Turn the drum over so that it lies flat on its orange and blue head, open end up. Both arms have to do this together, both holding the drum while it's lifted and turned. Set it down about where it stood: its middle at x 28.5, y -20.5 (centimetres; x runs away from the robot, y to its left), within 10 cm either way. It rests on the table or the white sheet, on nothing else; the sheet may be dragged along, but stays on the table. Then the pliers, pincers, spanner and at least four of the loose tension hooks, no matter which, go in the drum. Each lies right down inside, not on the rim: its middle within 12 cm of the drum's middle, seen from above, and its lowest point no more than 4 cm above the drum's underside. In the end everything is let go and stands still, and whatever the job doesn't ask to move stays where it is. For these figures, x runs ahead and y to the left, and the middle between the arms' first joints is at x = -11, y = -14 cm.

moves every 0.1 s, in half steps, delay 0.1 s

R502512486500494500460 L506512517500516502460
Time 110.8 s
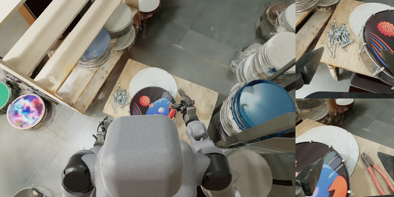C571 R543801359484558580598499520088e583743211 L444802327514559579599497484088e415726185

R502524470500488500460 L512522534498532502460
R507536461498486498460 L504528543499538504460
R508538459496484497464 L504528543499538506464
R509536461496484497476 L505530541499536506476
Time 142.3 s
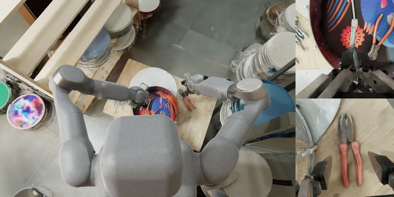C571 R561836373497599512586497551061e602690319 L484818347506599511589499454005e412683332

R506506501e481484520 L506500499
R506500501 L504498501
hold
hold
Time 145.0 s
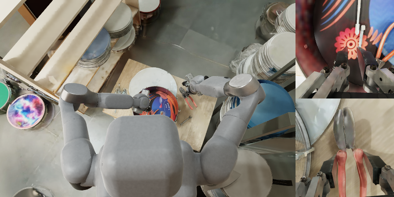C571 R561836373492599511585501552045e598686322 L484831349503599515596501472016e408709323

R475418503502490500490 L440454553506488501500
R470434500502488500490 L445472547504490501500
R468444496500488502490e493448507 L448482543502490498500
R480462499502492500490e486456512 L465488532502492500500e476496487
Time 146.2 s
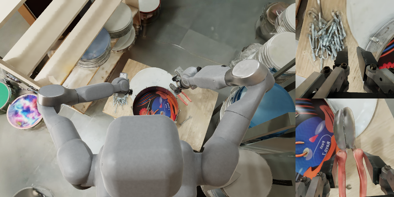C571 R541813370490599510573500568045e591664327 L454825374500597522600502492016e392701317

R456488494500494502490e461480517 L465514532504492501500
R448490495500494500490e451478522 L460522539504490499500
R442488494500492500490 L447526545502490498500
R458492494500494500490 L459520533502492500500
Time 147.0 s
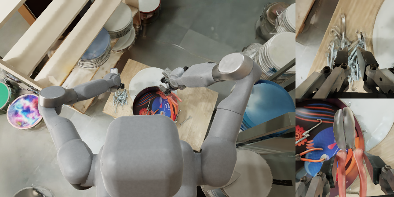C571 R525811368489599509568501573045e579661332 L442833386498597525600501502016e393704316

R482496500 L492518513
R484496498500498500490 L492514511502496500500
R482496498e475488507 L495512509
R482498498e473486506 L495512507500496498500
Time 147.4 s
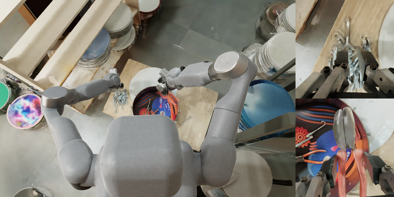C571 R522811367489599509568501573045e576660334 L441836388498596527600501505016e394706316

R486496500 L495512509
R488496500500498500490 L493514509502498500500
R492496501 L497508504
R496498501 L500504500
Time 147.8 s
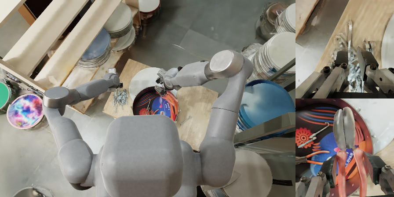C571 R520811367489599509567500574045e572659334 L439838389498596527600501506016e395707316

R496498501
R496496501
R498496502
R498498502
R498498502
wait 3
R490528499 L501514504
R482556496 L501526508
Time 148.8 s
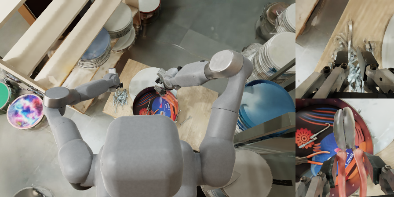C571 R519811368489599510567500574045e571661335 L440839390498596528600500506016e396708317

R481560491 L497526506
R487564492 L493524507
R488570498e493570505 L495524507
R491572495e498574502 L497524506
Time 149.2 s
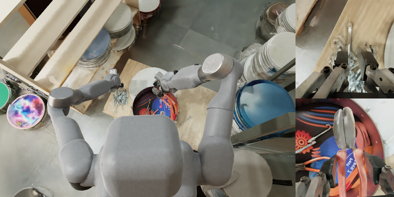C571 R516824367489599510567500575045e567671337 L440844391498596528600500506016e399711317

R491574491 L495522505
R493574495500498500490 L495522505
R493562495 L496516503
R497558494e499560492 L496516503
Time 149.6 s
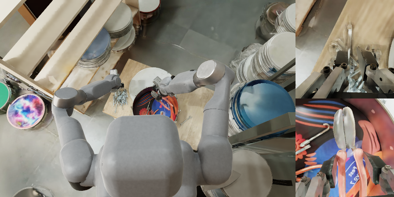C571 R514837366489599509566500575045e566684337 L440848392498596528600500506016e402714318

R500560498e504564488 L497518506
R501550494 L498514502
R501536494 L496508499
R496518497498500500514 L498506502498502500484
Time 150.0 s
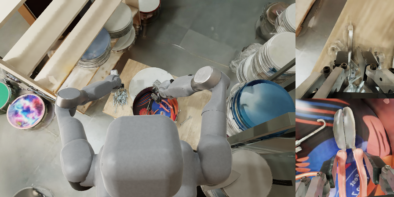C571 R514847366489599509566500575045e565692336 L440850393498596528600501506016e404715318

R496510499500500500512 L498506500498502500484
R498500500500500500510e513508496 L496502499500500500490
R501494496e517504496 L498500498500500500495
R505478493498496500500 L498488500500500500495
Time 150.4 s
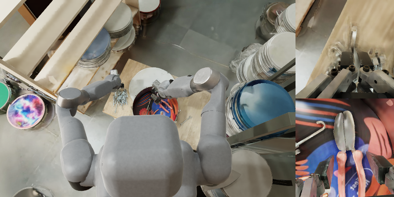C571 R514846367489599509566500575056e566692335 L440851394498596527600500505006e404715318

R508464489498490500500 L500478502500500500495
R520446487500478498462 L501460506
R533436476499468496462 L503450506
R545440468499464496472 L510440503
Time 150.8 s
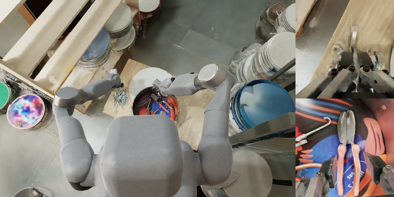C571 R516836364489599507554500584028e569684336 L439845394498596527600501506006e401711318

R551448466499464496489 L515436496
R556460461499464496500 L528436486
R558466461499464496500 L535438478
R560474456499466496500 L545448468
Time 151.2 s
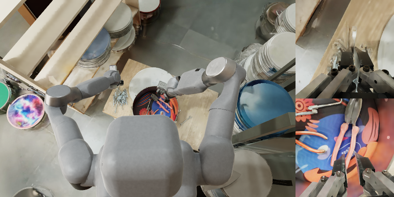C571 R526827357490599504529499596018e574671335 L442833391497596527600501506006e396706318

R562478456499466496500 L547456462500500498495
R563486452499464496500 L552468457
R563490454498464498500e528472486 L554474457
R563496452498466498500e530480486 L555480453e499514492
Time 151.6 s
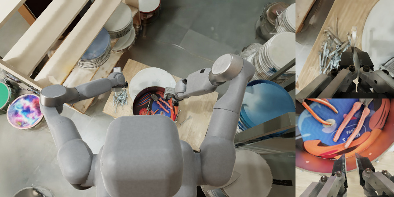C571 R538824350491600502501498600018e577663333 L452826383497596527600501506006e394704317

R563500454498468498500 L555482453500500500495e501518492
R559506451498466498500 L555488451
R561510454498464498500 L559490451
R557518453498464498500 L557492451
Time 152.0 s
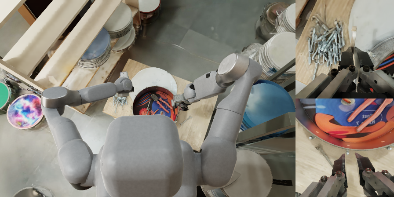C571 R549824342491600500474498597018e580661332 L462823374497596528600501507006e395707317

R554524457498466498500 L557494451
R546532460496468499500e504522501 L553494453498500498495
R537536465496472499500e504528503 L546496460e515524496
R530532474496480499500 L536496471e511524495
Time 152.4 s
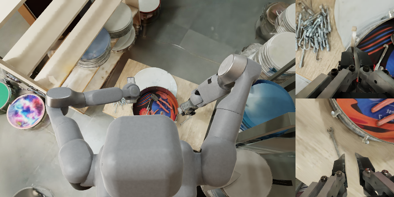C571 R558829335492600498452498588018e580663332 L471822366497596527600501507006e398709317

R519530480498484500500 L529498476
R512528489498488498500 L523496481
R508526487498490500500 L518498486
R506522489498490500500 L515498490
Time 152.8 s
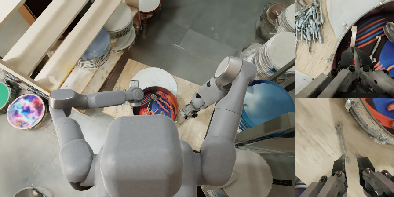C571 R560834333492600496443499582018e579667333 L476822362498596527600500507006e400712317

R508520489498492500500 L512498489
R505518491498492500500 L512498489
R507518491498494500500 L512498489
R505518491498494500500 L511498491
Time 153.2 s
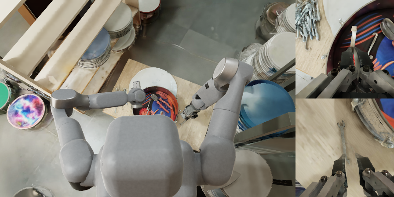C571 R560837332492600495439499579018e577670334 L479822360498596527600500507006e401713317

R505514493 L507498495
R503508492 L504498497
R503504494
R503502494
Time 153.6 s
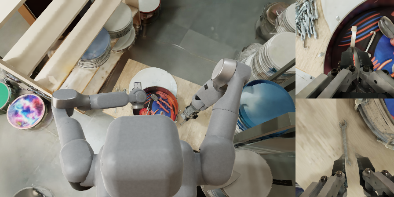C571 R561839332493600495438500578018e577672334 L479822359498596527600500507006e402713318

R503502494
R503502494
R501502496
hold
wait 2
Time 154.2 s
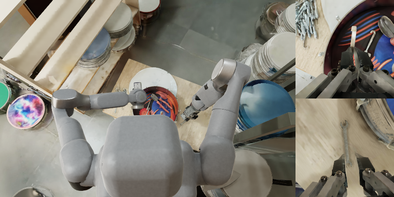C571 R561839331493600494438500578018e577673334 L480822359498596527600500507006e403714317

hold
R501516496 L509528491
R499532494 L521554483
R497534492500502500500 L517558478
R495530495 L508560485
R496532497 L507568491500502502495
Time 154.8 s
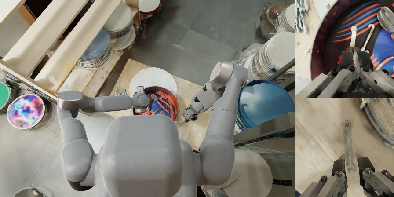C571 R561845330493600494438500579018e576678334 L484832356498596528600500507006e407719317

R496528499500502500500 L504562488
R496526497 L499558494e517538478
R496526499 L498560498e515542476
R496520499 L499552494
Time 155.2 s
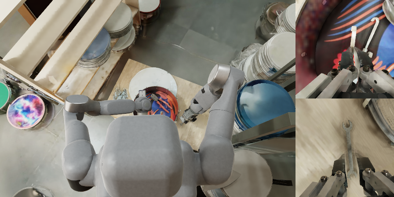C571 R561850330493600494439500579018e575683334 L485844355498596528600501505006e411725314

R496512499 L498534498
R496508501500502500482 L496518501500500500514
R496506501500502500482 L496510499498500500512
R498504498500500500490e511506495 L496500499498500500509
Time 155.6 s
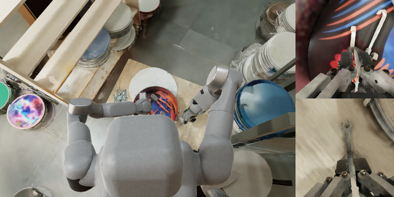C571 R560852330493600494439500579006e575685334 L485849354498596527600500506014e413728313

R498502498500500500494e511504495 L498492502
R498488498500502500494 L498476502
R498474498500502500494 L496462501
R498452500 L488436502e462484495
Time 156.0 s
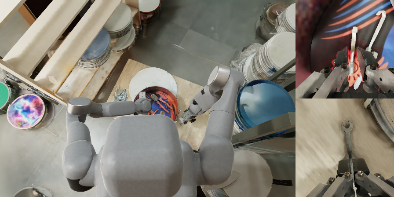C571 R560850329492600494439500579006e577682334 L485845354498596527600501506016e410727313

R500438502 L480416501e451478491
R498426502 L463410503
R496420503 L452412500498500500500
R490428503 L439434502
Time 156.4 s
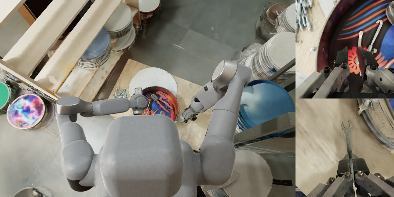C571 R559837329493600494439500580006e579671333 L476828354497597525600502507016e400721311

R486438502e520444487 L443454504
R486446500e520452487 L441470500498498500500
R473450504 L439482500e450482467
R465452505 L435490503498498498500e449484461
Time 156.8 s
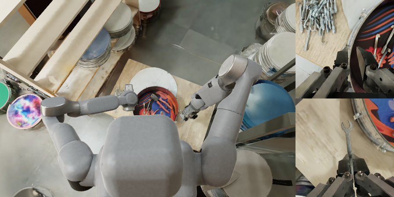C571 R557826330493600494439500580006e581661332 L464821355497597525600502507016e389714307

R461456505 L431498501
R455466504 L431506503496498499500
R449472505 L431512503
R447476503 L431516505
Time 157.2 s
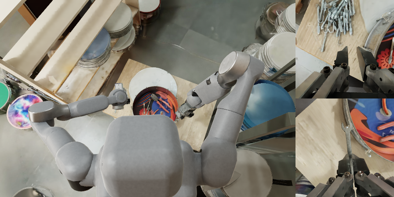C571 R548819330493600494440500580006e578655332 L450822356498597523600500508016e380711300

R445482505 L433526505496498499500
R443486502500498500494e489502505 L437536506e482504471
R447488503e494504503 L437536506496498501500e485508474
R462494499 L460524499
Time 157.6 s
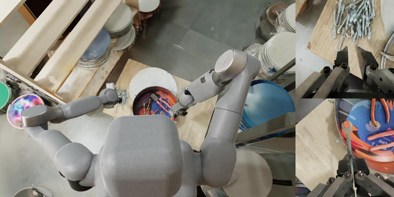C571 R538816331493600495439500579006e575654333 L438828356498598521600500508016e376710296

R470496498 L475524505
R472498496 L481530504498498500500
R472498498 L482532502
R478498499 L484524502
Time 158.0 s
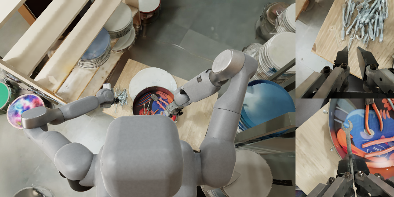C571 R533816331493600495439500579006e574655333 L434833358498598520600500510016e376711295

R482498502e508508499 L488520500496500499500
R486498502e510510499 L490518501
R486498500 L490516501
R488498500 L490516499
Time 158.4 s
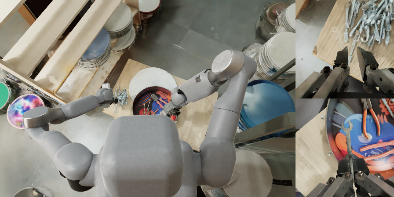C571 R530816331493600495439500579006e573656334 L433836359498598519599500510016e377712295

R488500500 L490516499
R488500500 L492514499
R494498501 L494508497
Re510504497 L498504498
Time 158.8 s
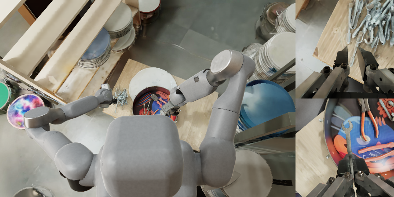C571 R528816331493600494439500579006e573657334 L431838359498598519599500510016e377713295

Re510504497
hold
hold
hold
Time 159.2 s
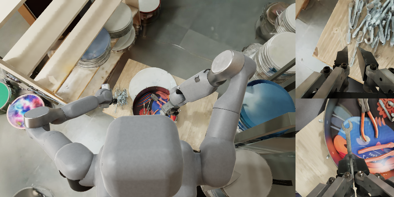C571 R528815332493600494439500579006e573659334 L431838359498598519600500510016e378713295

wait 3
R488528500 L498514502
R478556501 L497528506500502498500
R478552497 L494526503
R484554498e499562506 L492524503
R484564502e503574504 L497524504500502500500
